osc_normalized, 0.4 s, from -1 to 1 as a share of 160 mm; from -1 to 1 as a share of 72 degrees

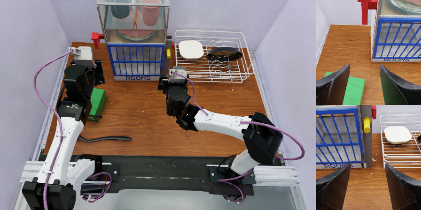R 359 -11 245, 100 3 1, 3 -100 -3, 60. L 345 298 296, 98 3 -18, 3 -100 0, 50. Camera -168 68 934, 49 -3 -87, 1 -100 5

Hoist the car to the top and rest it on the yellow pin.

[0.000, -0.002, 0.004, 0.000, 0.000, 0.000, -0.41, -0.003, 0.004, 0.004, 0.000, 0.000, 0.000, -0.17]
